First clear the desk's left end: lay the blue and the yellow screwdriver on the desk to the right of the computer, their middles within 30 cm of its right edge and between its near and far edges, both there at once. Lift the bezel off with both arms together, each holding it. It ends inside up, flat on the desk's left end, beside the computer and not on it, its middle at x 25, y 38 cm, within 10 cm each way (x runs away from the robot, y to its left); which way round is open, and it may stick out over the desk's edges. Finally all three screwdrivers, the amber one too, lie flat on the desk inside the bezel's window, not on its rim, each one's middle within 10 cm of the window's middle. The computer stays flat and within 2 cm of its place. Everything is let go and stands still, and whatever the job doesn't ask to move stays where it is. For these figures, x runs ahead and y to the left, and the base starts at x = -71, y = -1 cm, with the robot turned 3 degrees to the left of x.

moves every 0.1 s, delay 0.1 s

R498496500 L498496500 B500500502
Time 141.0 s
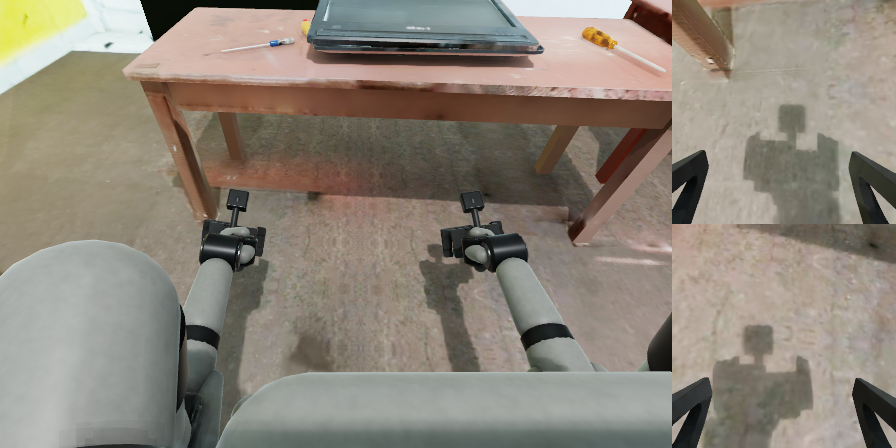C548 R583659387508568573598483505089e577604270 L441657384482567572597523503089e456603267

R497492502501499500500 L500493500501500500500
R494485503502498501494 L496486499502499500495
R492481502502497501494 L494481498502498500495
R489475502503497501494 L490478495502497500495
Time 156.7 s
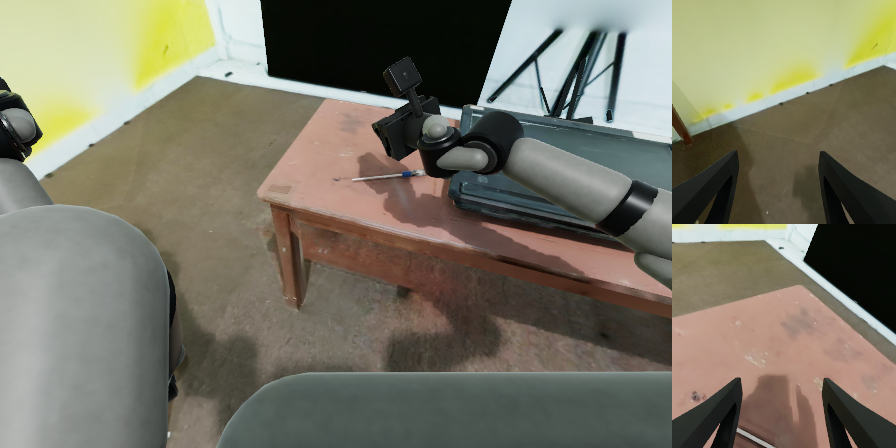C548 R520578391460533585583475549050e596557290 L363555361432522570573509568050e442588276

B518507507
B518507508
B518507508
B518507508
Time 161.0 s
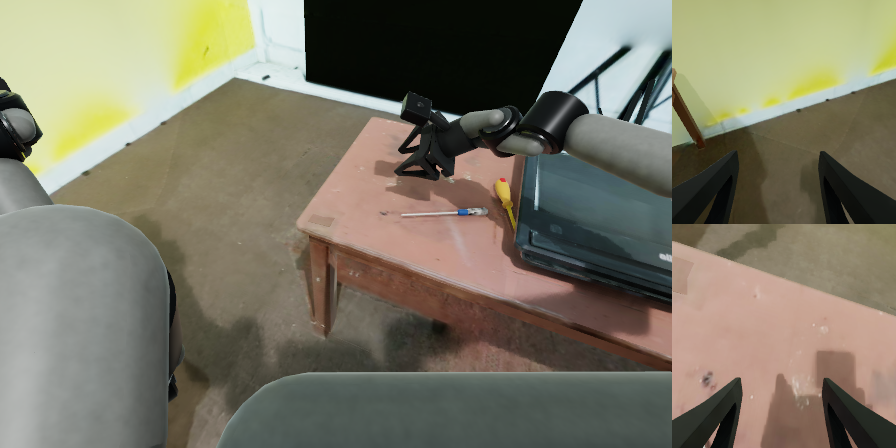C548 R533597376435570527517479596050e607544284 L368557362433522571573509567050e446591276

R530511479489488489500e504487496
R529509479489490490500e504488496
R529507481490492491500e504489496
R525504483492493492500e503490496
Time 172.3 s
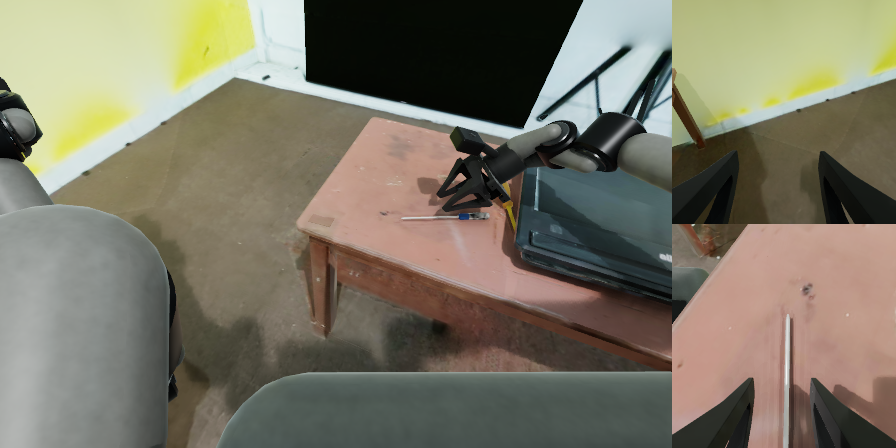C548 R549606360429570495495502600035e612544278 L368557362433522571573509567050e446591276

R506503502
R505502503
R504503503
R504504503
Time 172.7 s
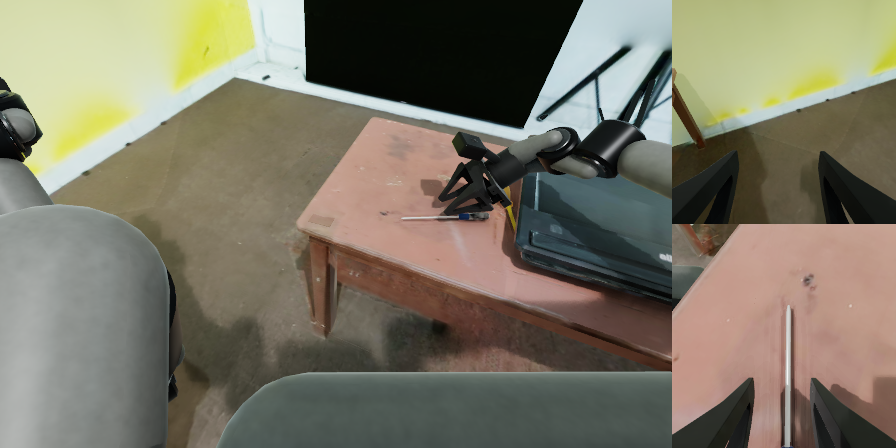C548 R551608360429570496496502600035e612545278 L368557362433522571573509567050e446591276

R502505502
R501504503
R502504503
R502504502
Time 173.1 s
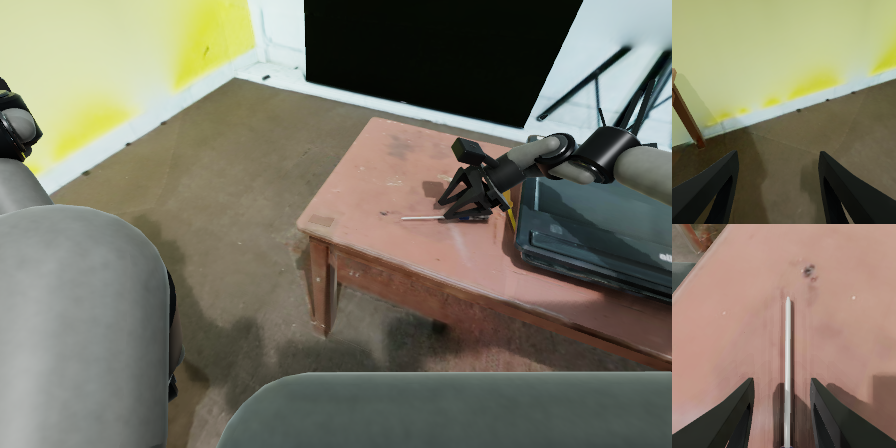C548 R551611360429570496496502600035e611546278 L368557362433522571573509567050e446591276

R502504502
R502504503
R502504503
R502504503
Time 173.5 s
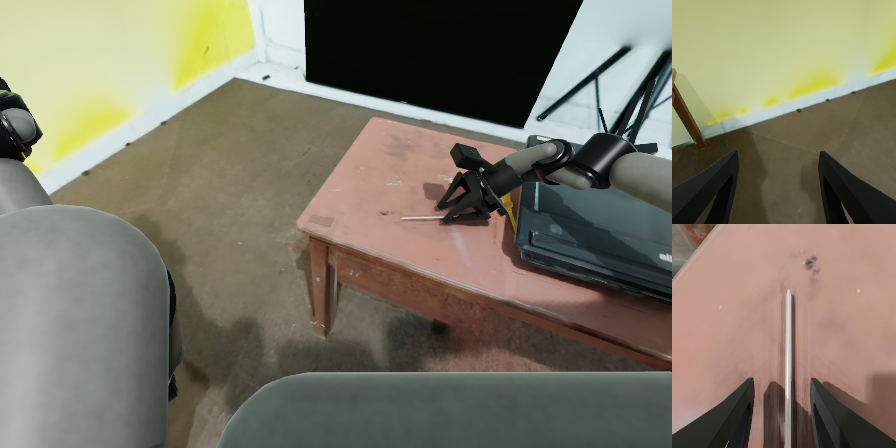C548 R551614360429570496496502600035e611548279 L368557362433522571573509567050e446591276

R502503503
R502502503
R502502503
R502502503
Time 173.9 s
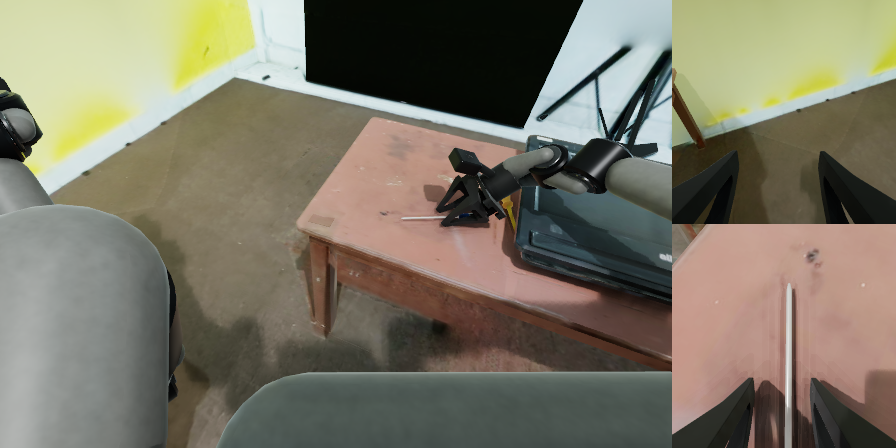C548 R551616360429570496496502600035e610549279 L368557362433522571573509567050e446591276

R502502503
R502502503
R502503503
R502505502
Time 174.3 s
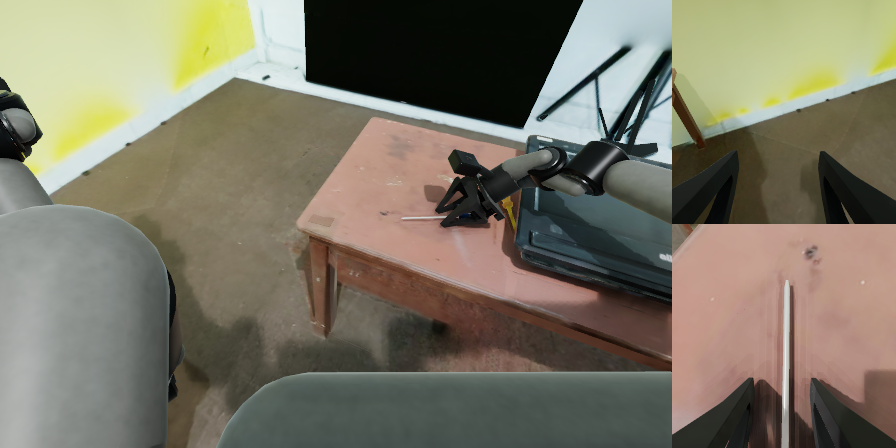C548 R551617361429570496496501600035e610550279 L368557362433522571573509567050e446591276

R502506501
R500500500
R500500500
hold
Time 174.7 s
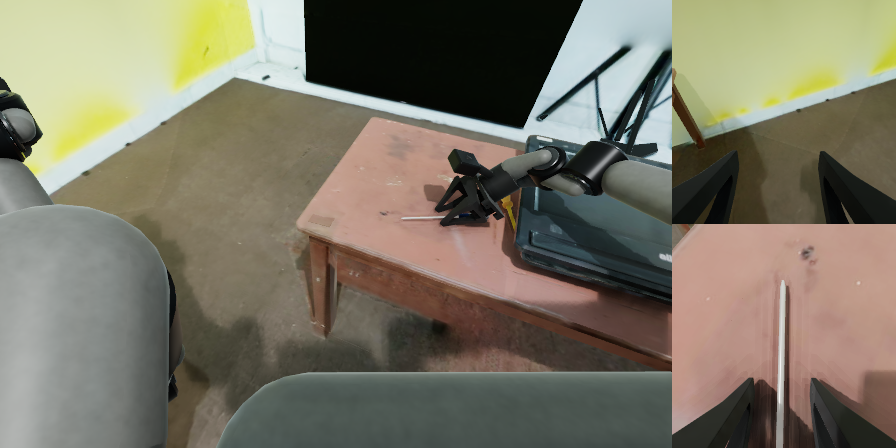C548 R551617362428570497496500600035e610550279 L368557362433522571573509567050e446591276

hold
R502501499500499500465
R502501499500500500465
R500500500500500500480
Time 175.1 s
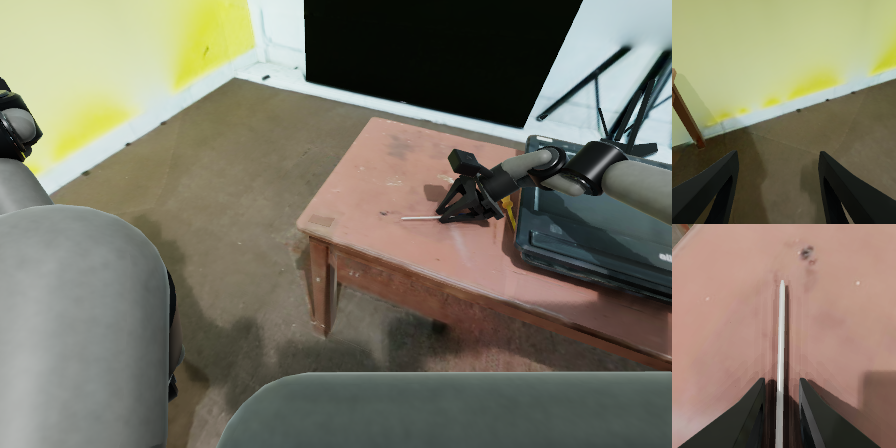C548 R551616362428570497496500600003e610550279 L368557362433522571573509567050e446591276

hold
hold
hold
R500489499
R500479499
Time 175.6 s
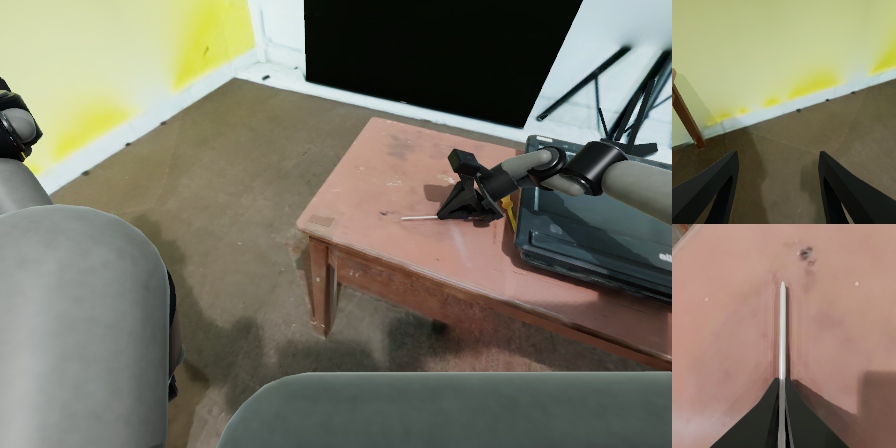C548 R551616362428570497496500600003e610550279 L368557362433522571573509567050e446591276

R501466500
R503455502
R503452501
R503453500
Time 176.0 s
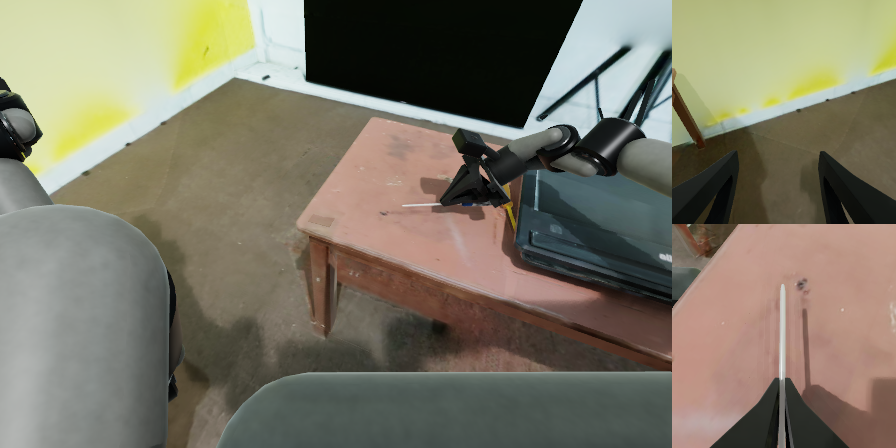C548 R550605362428569497496500600002e612544278 L368557362433522571573509567050e446591276

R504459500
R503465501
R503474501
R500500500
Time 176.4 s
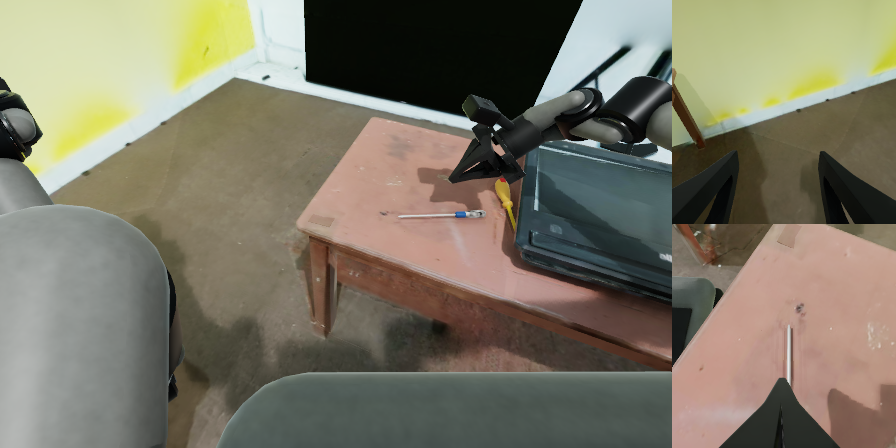C548 R550591361428570497496501600000e613537277 L368557362433522571573509567050e446591276

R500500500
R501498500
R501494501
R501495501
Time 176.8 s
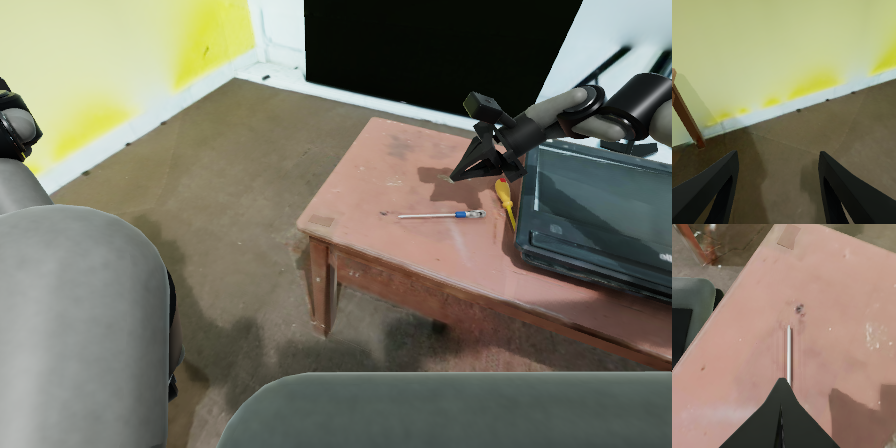C548 R550592361428570497496501600000e613537277 L368557362433522571573509567050e446591276

R501495501
R501495501
R503497501500500498514
R506498502501500497514
R511502502501500494526
R515506502500500491516
R516506502500500490523
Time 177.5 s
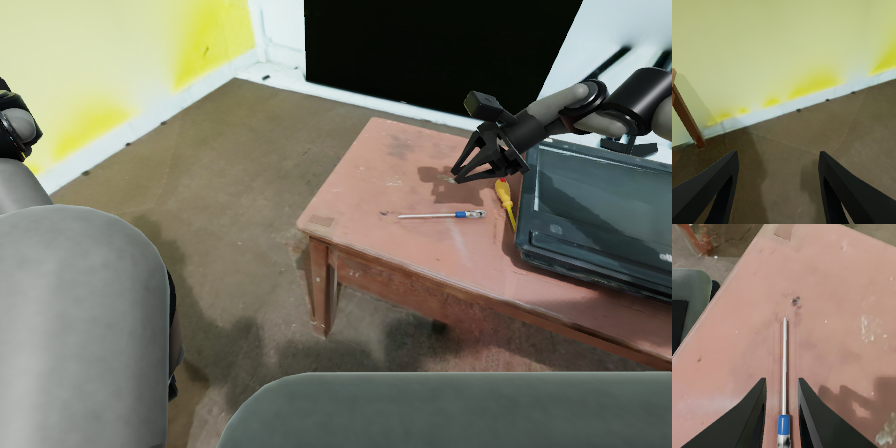C548 R553592362434575497496500600026e613536277 L368557362433522571573509567050e446591276

R514505502500500491516
R512504501500501493509
R510504500499501495509
R509503500500501495509
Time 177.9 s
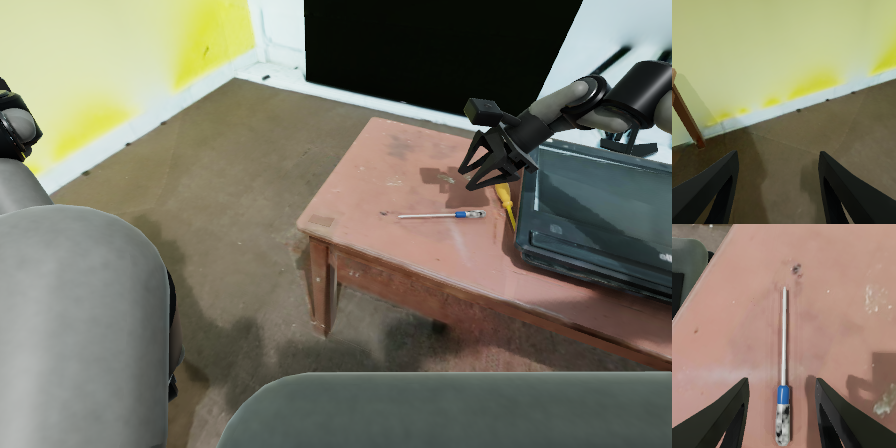C548 R557594363441581498496499600043e613534277 L368557362433522571573509567050e446591276

R510503501500500495505
R509502501500500495500
R507501501500500497500
R506502500499501497500
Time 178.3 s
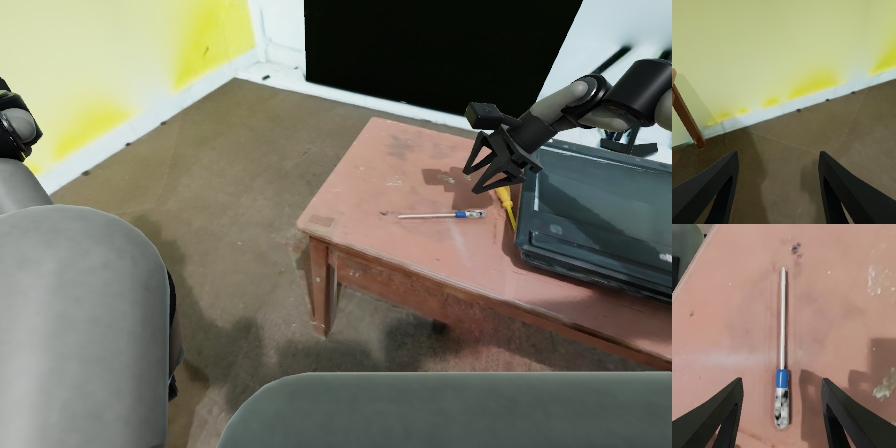C548 R560596363446584499496499600049e613533277 L368557362433522571573509567050e446591276

R507503500499501496500
R505501500
R502499500
hold
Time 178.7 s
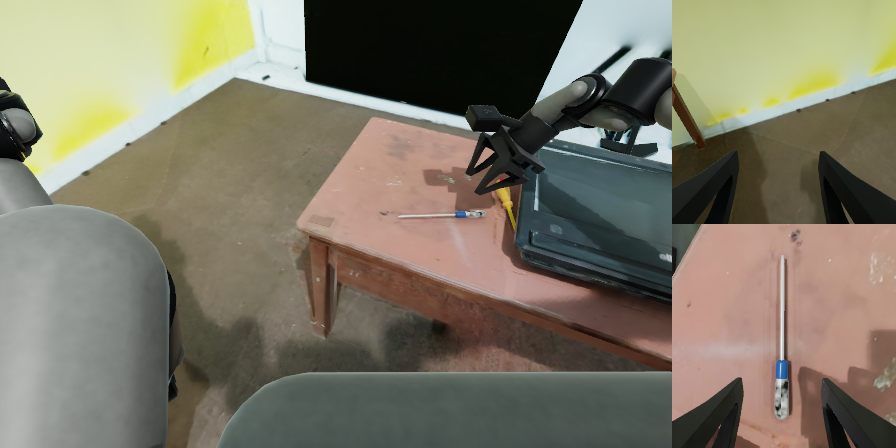C548 R562596363449586499497499600049e613533277 L368557362433522571573509567050e446591276

hold
hold
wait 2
R501503500
R500506500
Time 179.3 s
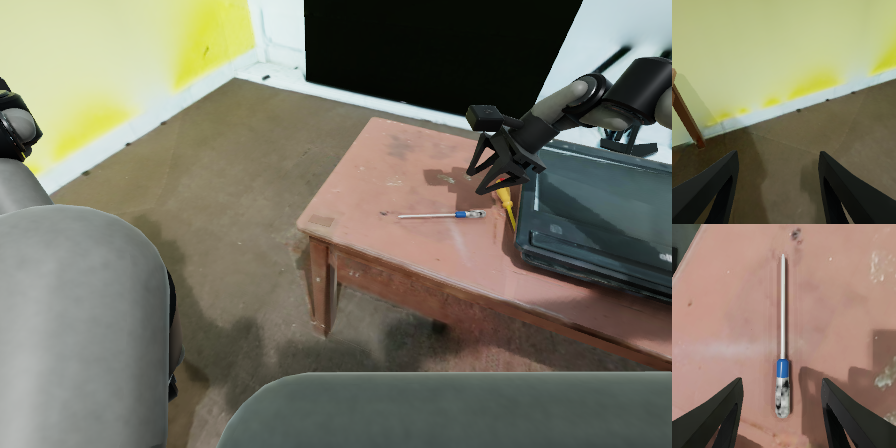C548 R562596363449586499497500600049e613533277 L368557362433522571573509567050e446591276

R500506500
R499506500500500501495
R500508499500500501495
R500507500
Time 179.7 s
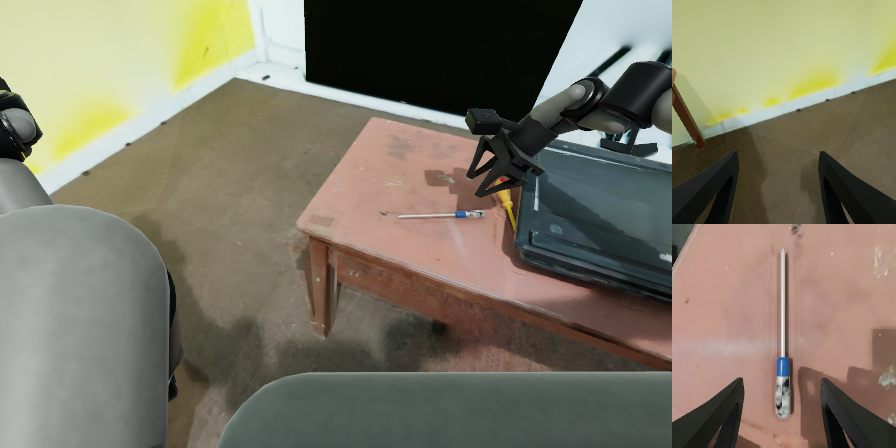C548 R563599363450586498497501600045e612534278 L368557362433522571573509567050e446591276

R499506501
R499506501
R499506501
R499507500501500500494
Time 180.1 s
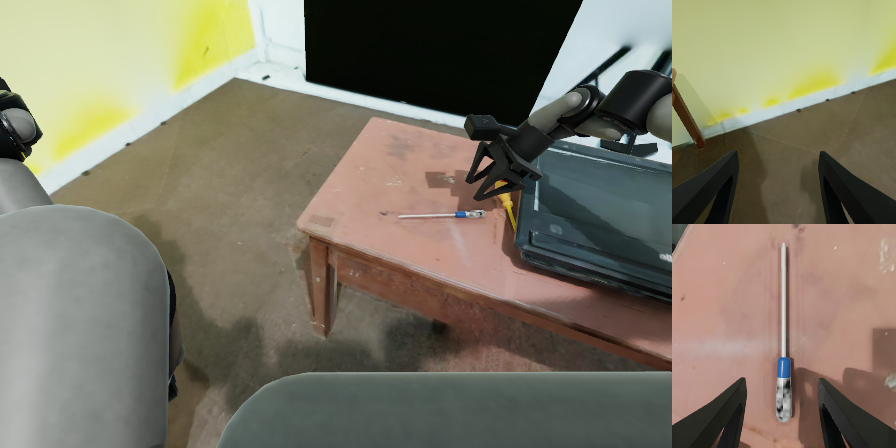C548 R563601363450586498497501600045e612535278 L368557362433522571573509567050e446591276

R499507501501500500494
R498506500
R498506500
R499507501
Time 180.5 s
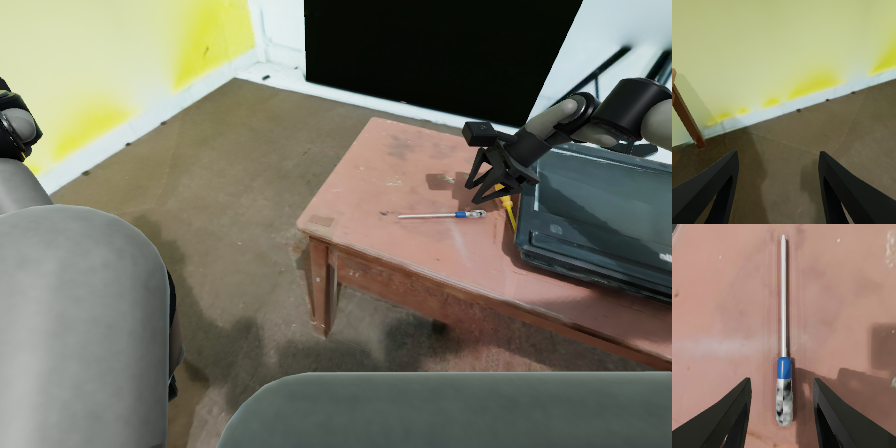C548 R563603363450587498498501600039e612536278 L368557362433522571573509567050e446591276

R499506501
R499507500
R499507501
R499506501
